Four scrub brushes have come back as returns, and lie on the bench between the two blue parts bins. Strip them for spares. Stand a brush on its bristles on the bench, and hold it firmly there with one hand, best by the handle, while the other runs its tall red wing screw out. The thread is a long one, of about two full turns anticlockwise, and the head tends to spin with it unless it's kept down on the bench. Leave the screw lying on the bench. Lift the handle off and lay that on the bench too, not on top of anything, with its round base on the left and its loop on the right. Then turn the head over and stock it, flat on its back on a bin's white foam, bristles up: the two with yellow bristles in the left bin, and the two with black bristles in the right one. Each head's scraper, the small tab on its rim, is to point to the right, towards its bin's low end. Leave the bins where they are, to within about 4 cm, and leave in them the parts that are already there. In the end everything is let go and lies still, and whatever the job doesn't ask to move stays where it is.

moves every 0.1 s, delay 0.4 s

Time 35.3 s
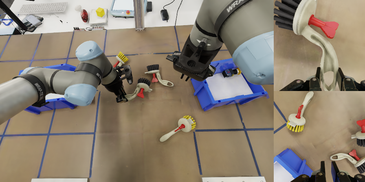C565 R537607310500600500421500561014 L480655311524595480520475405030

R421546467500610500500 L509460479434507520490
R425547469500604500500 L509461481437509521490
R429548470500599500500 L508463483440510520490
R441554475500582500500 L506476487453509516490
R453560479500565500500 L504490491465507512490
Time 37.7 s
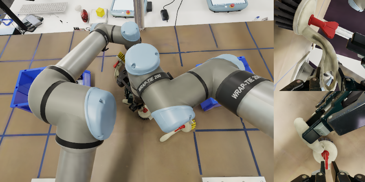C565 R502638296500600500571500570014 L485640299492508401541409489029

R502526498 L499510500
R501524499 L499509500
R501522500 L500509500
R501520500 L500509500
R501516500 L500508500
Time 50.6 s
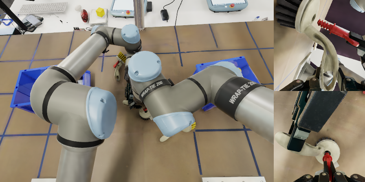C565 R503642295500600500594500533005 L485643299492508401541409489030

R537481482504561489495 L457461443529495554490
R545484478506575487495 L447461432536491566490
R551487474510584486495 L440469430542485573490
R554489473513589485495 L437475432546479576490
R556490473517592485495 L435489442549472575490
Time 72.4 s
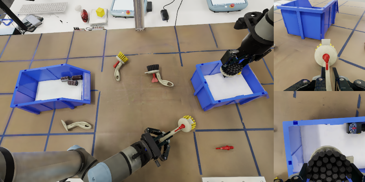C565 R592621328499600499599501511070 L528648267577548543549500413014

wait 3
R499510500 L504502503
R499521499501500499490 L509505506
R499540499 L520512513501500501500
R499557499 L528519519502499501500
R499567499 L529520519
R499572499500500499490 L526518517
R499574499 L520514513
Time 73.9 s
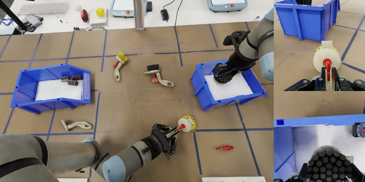C565 R593642328501600501599499511070 L537653272576547544549501413014

R499518500 L500501501500500500486
R499511500
R499507500 L500500501500500500494
R499504500 L500500501500500500495
R499503500 L500500500500500500495
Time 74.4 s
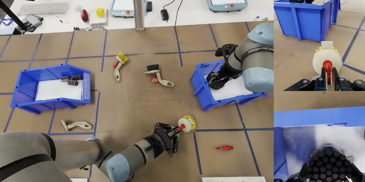C565 R593656328501600501599499511070 L539655274576547544549501413010

R499502500
hold
hold
hold
hold
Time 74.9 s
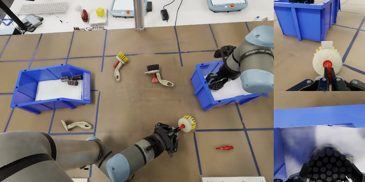C565 R593658328501600501599499511070 L539655274576547544549501413005

hold
R500499500500500500514 L500499500
R500499500500500500514 L500497500
R500499500500500500514 L500481500
R500499500500500500514 L500464500
R500499500500500500514 L499461504507505506495
L497463506513510512495
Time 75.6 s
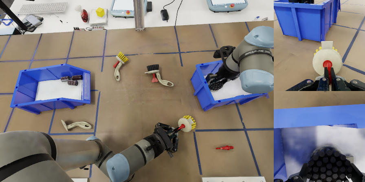C565 R593658328501600500599499511070 L539655274576547544549501413005

R500497500 L495474513527522525495
R500495500 L492483518539532536495
R500476500 L491490523548542544495
R500459500 L489493526554550549495
R500433500501500500461 L488496528556556551495
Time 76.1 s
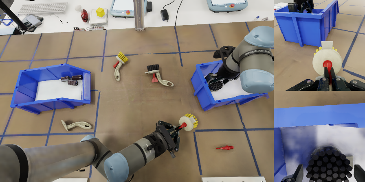C565 R593658327501600500599499511083 L539647274576549543546508412005

R500414500501500500461 L488497530557561553495
R497406498500503500461 L487497532558567554495
R495403496500505500490 L486497533558573556495
R484421490500513500473 L486496535558579557495
R473438484500520500489 L485496536558585558495
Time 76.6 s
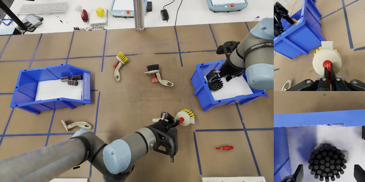C565 R593649328501600500599499511083 L537644280569560539497557418005

R463458479500528500500 L484496537558592558495
R456473475500534501500 L483496538557598558495
R451482472500537501500 L483495539556605558495
R449487471500539501500 L482495541555611558495
R447490469500540501500 L481495542553618557495
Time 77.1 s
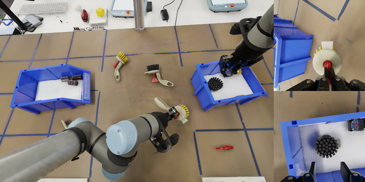C565 R589624326501600500600499502045 L534644288560572534435569468005

R447491469500541501500 L481495543551624557495
R447492469500541501500 L480494544549631556495
R447492469500541501500 L479494545547637555495
R448496470503539503500 L478494546544643554495
R449500471507537504500 L478495547541649553495
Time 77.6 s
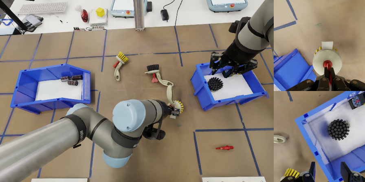C565 R575617318501600500593499464045 L531645295549583528416536541005

R451507474515532508500 L477496548537655551495
R453514476522528512500 L476495550534661549495
R455519477527525515500 L476495551530667547495
R456523478531522517500 L475495552525672545495
R457524478533521519500 L475495553521675541495
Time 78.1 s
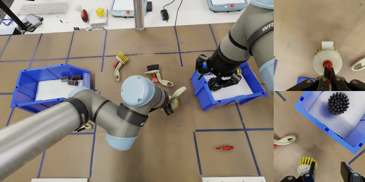C565 R559615309499600503571502429045 L528644303538590520463494593005

R457525478533519521500 L475495553516679539495
R458525478533518523500 L476498550512667535495
R458524477533517524500 L478501546508655531495
R458524476533516525500 L480509540505636527495
R458523475533516526500 L483517534503616523495
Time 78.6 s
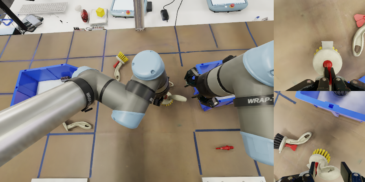C565 R545621303490594532547533418045 L525644310525596511545478587005

R459523475531514527500 L486517528501596519495
R468518478525511522500 L489516522500576515495
R468517478525510523500 L492513516499556511495
R475513481519508519500 L496508510499536507495
R475514481520507520500 L498504505499520503495
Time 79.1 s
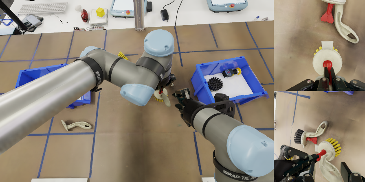C565 R533629298478573564522568430045 L521645318510599503597489519005

R473516480521507521500 L500502502500510501495
R475516490518505518500 L500501501500504501495
R477517499514504515500
R482516509509502510500
R485515517505501506500
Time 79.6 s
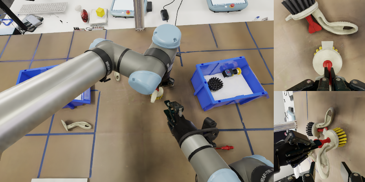C565 R524633293473550582499585447045 L519648322500600500594500466005

R490511515503501503500
R494508511
R497505506
R499503503
R500502501
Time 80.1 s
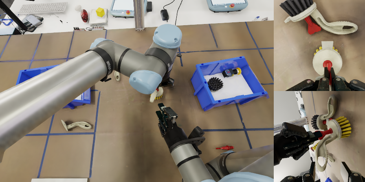C565 R517638294470534589485590460045 L519648323499600500593500463005

hold
hold
hold
hold
hold
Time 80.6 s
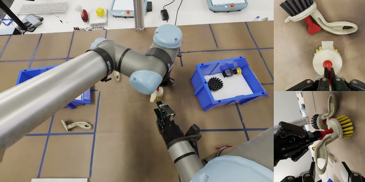C565 R516639296470533590484591461045 L519648323499600500593500464005

hold
L500501500
hold
R499500501 L500505500
R499500502 L500508500
R494505514499500500500 L500510500
R490509526 L500511500
R487512534499500499500 L500509500
R485514539 L500507500
R487513534 L500505500
R489511528 L500504500
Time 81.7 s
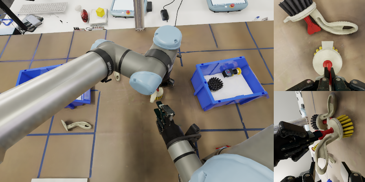C565 R516640297470533589484591461045 L519649323500600500593500463005

R493508520 L500502500
R495505514
R497503508499499500460
R498502505499499500460
R499501503499499500460
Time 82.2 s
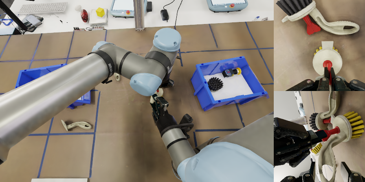C565 R512643307471534589485590460045 L519651323500600500593500463005

hold
R500499501500500500466
R500500501500500500470
R500500500500500500470
R500500500500500500470
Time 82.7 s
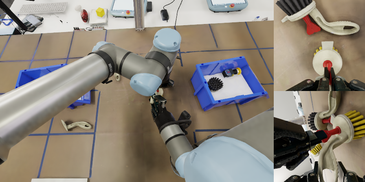C565 R511644309470535589485590459032 L519651323500600500593500463005

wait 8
R500501500
hold
R500502500
R500504500
R500504500
R500505500
R500504500
R500504500
R500504500
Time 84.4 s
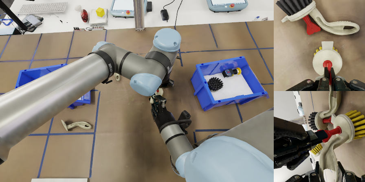C565 R511644309470535589485590460030 L519651323500600500593500463005

R500504500
R500504500
R501504500
R501504500
R501504500
R501504500
R501504500
R501504500
R501504500
R501504500
R501504500 L500500499500496500495
R501504500 L500500499500492500495
R501504500 L500500499500472500495
R501504500 L500500500500453500495
R501504500 L500499499500433500495
R501504500 L499499499500418500495
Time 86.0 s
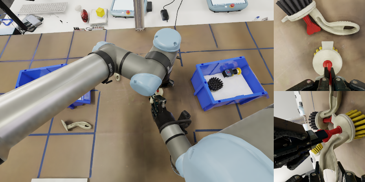C565 R511644310469534589485590460030 L519651323500600500593500464005

R501504500 L499499499500409500495
R501504500 L499499499500404500495
R501504500 L499499499500400500495
R501504500 L499499499500396500495
R501504500 L499498499500392500495
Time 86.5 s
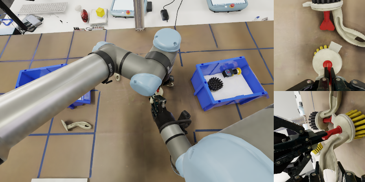C565 R511644310469534589485590460030 L519651323500600500599500515005

R501504500 L499498499500388500495
R501504500 L499498499500384500495
R501504500 L499498499500380500495
R500504500 L499498499500376500495
R500504500 L499499499500372500495
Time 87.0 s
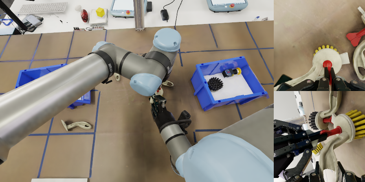C565 R511644310469534589485590460030 L519651323500600500551500586005

R500504500 L499499499500368500495
R501504499 L499498499500364500495
R501504499 L500498499500360500495
R501504499 L500498499500356500495
R501504499 L500498499500352500495
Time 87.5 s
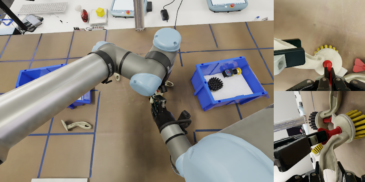C565 R511644310469534589485590460030 L519651323500600500465500594005

R501504499 L500498499500348500495
R501504499 L500498499500345500495
R500504499 L500498499500341500495
R500504499 L500498499500337500495
R500504499 L500498499500333500495
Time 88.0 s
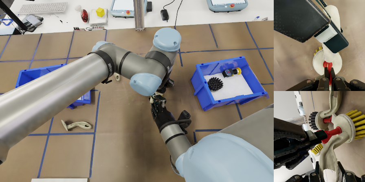C565 R511644310470534589485590460030 L519651323500600500405500531005

R501504499 L500497500500329500495
R501504499 L500497499500325500495
R501504499 L500497499500321500495
R501504499 L500497499500317500495
R500504499 L500497499500313500495
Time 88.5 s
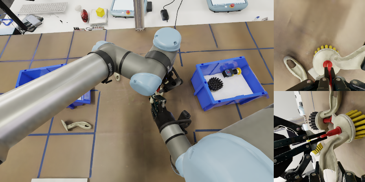C565 R511644310470534589485590460030 L519651323500600500416500445005

R500504499 L499497499500309500495
R500504499 L499497499500305500495
R500504499 L499497499500301500495
R501504499 L499497499500297500495
R501504499 L499497499500294500495
